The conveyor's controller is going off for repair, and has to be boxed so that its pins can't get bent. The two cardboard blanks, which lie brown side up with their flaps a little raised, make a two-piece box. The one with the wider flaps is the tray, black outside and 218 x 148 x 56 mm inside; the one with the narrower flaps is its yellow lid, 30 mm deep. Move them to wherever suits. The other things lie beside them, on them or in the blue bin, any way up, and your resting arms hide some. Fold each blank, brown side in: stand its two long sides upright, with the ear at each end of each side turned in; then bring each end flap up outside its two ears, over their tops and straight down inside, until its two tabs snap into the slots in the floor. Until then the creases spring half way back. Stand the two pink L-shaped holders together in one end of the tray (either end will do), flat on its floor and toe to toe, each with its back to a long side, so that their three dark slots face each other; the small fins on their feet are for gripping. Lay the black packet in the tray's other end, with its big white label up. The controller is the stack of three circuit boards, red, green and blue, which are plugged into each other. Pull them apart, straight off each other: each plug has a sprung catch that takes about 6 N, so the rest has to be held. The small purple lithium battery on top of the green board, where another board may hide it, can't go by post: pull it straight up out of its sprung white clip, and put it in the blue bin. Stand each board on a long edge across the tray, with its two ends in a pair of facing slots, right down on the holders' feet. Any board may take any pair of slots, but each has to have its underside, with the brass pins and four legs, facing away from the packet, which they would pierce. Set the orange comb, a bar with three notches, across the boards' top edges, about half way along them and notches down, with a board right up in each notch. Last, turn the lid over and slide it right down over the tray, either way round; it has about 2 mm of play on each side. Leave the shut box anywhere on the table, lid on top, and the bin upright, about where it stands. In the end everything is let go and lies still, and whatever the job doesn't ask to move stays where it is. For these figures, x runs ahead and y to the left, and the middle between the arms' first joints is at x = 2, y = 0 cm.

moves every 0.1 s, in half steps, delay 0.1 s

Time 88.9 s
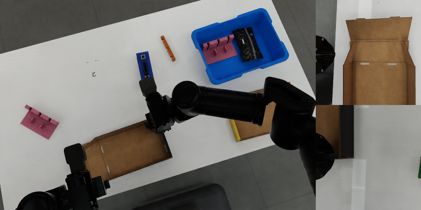C577 R500747287502600493594500533009e574657275 L450730236501600500595500532000e397642177

hold
hold
L499536497502498501500
L497570495502496501500
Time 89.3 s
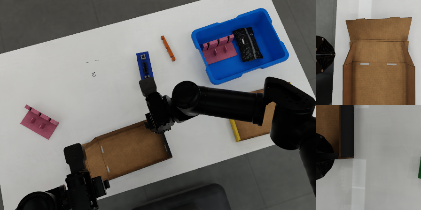C577 R500747287502600493594500533009e574657275 L450731237500600501595499532000e398643177

L496574501
L492560516496498501500
L488532542
L486512559
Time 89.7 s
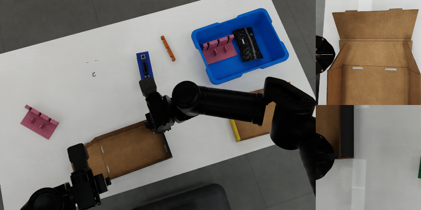C577 R500747287502600493594500533009e574657275 L449743239500600499594500534000e401649179

L483500568
L483500568
L483470543
L483438518
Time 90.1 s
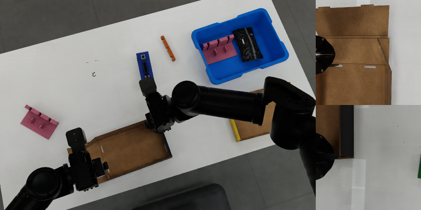C577 R500747287502600493594500533009e574657275 L446742251500600499594500534000e403652187

L472448545
L464472583
L462486607
L460490611
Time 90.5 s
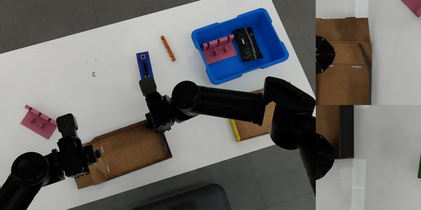C577 R500747287502600493594500533009e574657275 L440735260500600499594500534000e403651193

L464506600e520498583
L466520588e522494577
L483540538
L503554499
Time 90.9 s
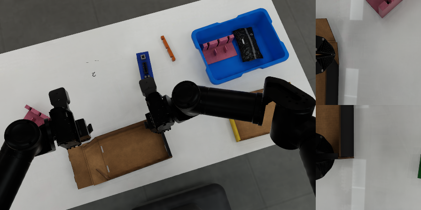C577 R500747287502600493594500533009e574657275 L433738280500600501594500534000e407652207

L518542460
L527518446
L530506443
L532506443
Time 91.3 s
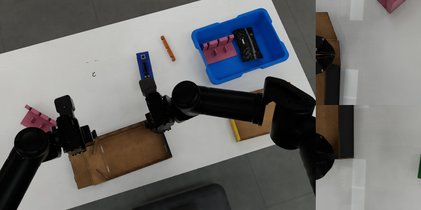C577 R500747287502600493594500533009e574657275 L437743273499600500594501534000e407654204

L515476461
L499446478
L472448484510498482500
L458466473517500463500
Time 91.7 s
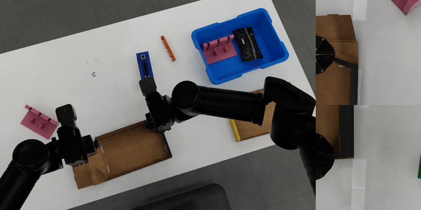C577 R500747287502600493594500533009e574657275 L440736266507600503594492534000e402649194

L433484454515498456500
L438490452516498453500
L436496453514498458500
L457500464509500473500
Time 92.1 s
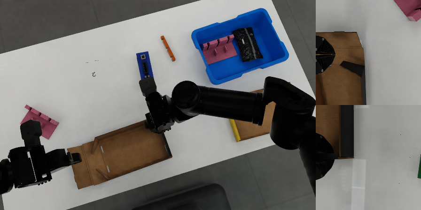C577 R500747287502600493594500533009e574657275 L429733257540590515585457530000e395638183

L460500468509498473500
L476498477508500477500
L456502468506498477500
L475496479508500477500
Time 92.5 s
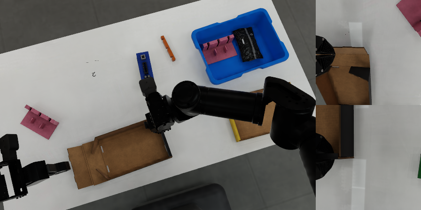C577 R500747287502600493594500533009e574657275 L423732253554582521577442527000e394634179

L458502467506498475500
L477500475506500477500
L483510482500498494500
L501504496
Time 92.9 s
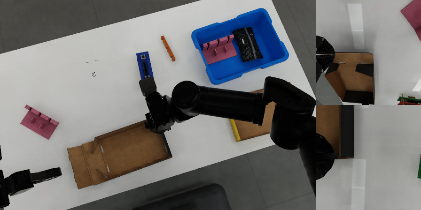C577 R500747287502600493594500533009e574657275 L417731249566571525567429524000e394634178

L501504496
L499504496
L501504496
L501502498
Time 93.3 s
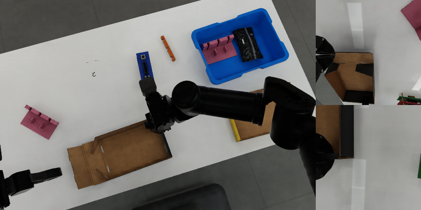C577 R500747287502600493594500533009e574657275 L418731249566571525567429524000e394634178

hold
hold
L506542502504500487500
L511586504508500475500
L532592506507500473514
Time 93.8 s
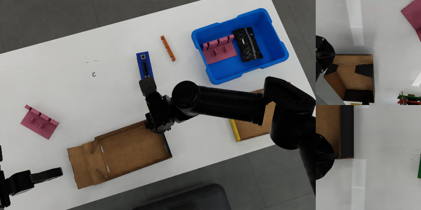C577 R500747287502600493594500533009e574657275 L419739249572564527560423521000e397640182

L538572517506500477506
L543526523505498485513
L547492522503498492509
L540470518503500497523
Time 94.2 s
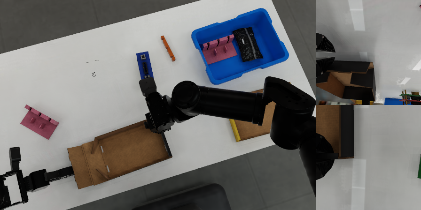C577 R500747287502600493594500533009e574657275 L427747252579554529551416519010e402651188

L541468516503500499519
L543470517501500498528
L547474516501502498520
L551480519501500498525
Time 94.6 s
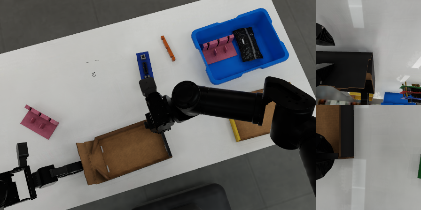C577 R500748287502600493594500533009e574657275 L435742255579553529550415518037e401649185

L552482520501500498516
L557488519500500500511e511518491
L560492522e515524494
L552496520497500508500
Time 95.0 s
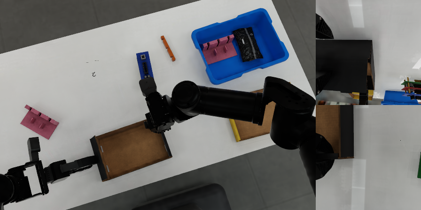C577 R500748287502600493595500533009e574657275 L447740259579554529551416519057e402651184

L538502513494502519500
L527502509490502530500
L517502506487500540500
L509502503486500542494
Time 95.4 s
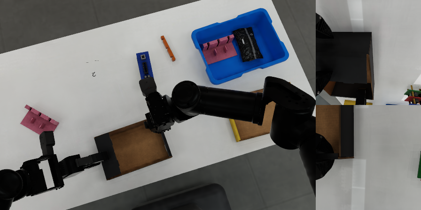C577 R500747287502600493595500533009e574657275 L452742261564573523569432526058e403652183

L508502503487502540494
L506504502486502542490
L507506504486502542492
L507508504487502540488
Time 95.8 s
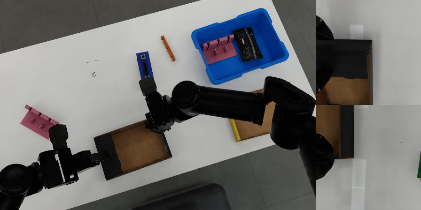C577 R500747287502600493595500533009e574657275 L451744260537592513586461532049e404654185

L505508504487500540491
L503508503488500534486
L502510501490502528490
L497508501493502521484
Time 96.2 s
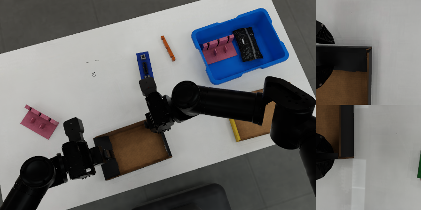C577 R500747287502600493595500533009e574657275 L450746260511599504593488534035e407658189

L496508501495500515488
L492506499496500511483
L490504499497500509488
L488502498497500508478
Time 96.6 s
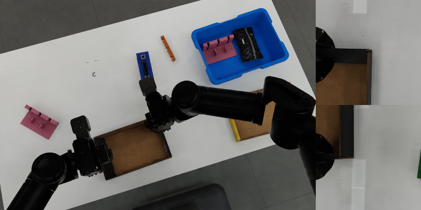C577 R500747287502600493595500532009e574657275 L449748259503600501594497534018e410660192

L488500498498500506483
L494500500499500502490
L496500501499500502493
L496500501499498502493
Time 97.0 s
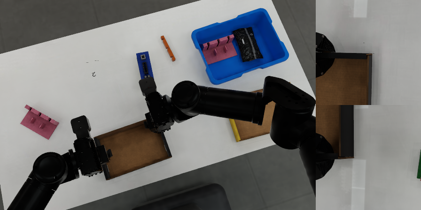C577 R500747287502600493595500532009e573657275 L448748259501600500594499534008e410661192

L495500503500498500493
L497500503
L497500501
hold
L497500503
L497500503
hold
R500498500500500500516
R500498500500500500516 L497500501
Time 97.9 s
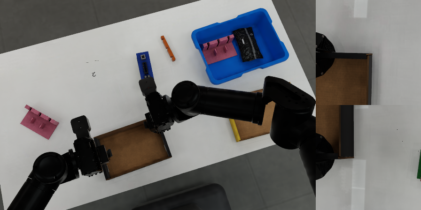C577 R500747287502600493595500532010e573657275 L448748259501600500594499534008e410660192

R501500498500500500514 L496500501
R501500498500500500506 L496500501
hold
hold
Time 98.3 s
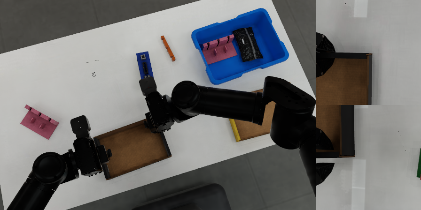C577 R500747287502600493595500532023e574656276 L448748259501600500594499534008e410660192

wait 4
R499460502
R499420502
R508398515504500506508
R521398526506502508508
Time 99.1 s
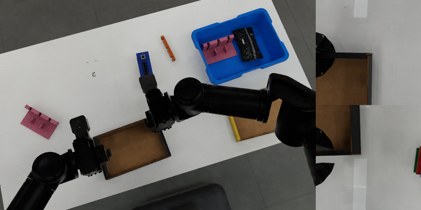C577 R501735287502600493595500532025e581653277 L447748259501600500594499534008e410661191

R559440556513508513518e589454518 L509496492499484502493
R582480581520510517515e611454504 L519490487499468502493
R609502590523512514520 L532492479501460498493e498502470
R603500583522510516514 L535496478501456496493e500502470
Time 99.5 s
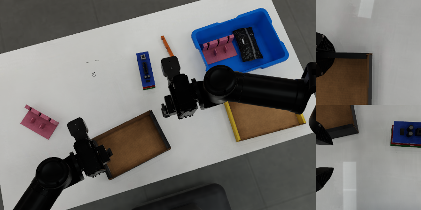C577 R514728300493600504596506526042e596646278 L449747258499600500587501549008e410662189

R603500583521508513518 L538500475499458497493
R603502583521506511513 L544502477499458497493
R602502585521504507517 L549500487501456498493
R605504584520504505512 L551498488499456496493
